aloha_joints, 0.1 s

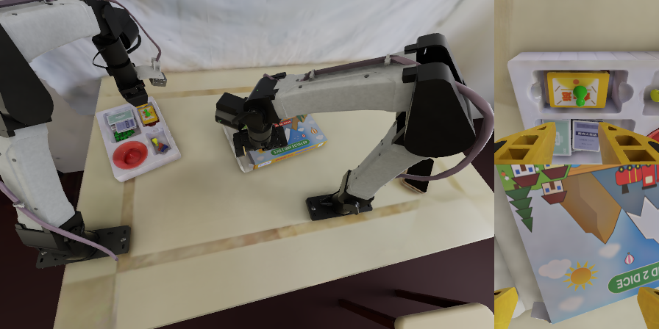R joints 56 100 66 -59 18 55, 205 -134 73, 23 -20 -95, 1 -98 21, 94. L joints -17 127 112 -75 0 53, 414 224 92, 0 0 -100, -94 -34 0, 32. Camera -86 0 567, 42 -15 -89, -17 -98 8
[-0.300, 2.224, 1.953, -1.304, 0.003, 0.926, 0.34, 0.973, 1.737, 1.153, -1.026, 0.310, 0.951, 1.00]

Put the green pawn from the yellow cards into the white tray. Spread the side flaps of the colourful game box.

[-0.303, 2.233, 1.955, -1.303, 0.006, 0.930, 0.34, 0.973, 1.737, 1.153, -1.026, 0.310, 0.951, 1.00]
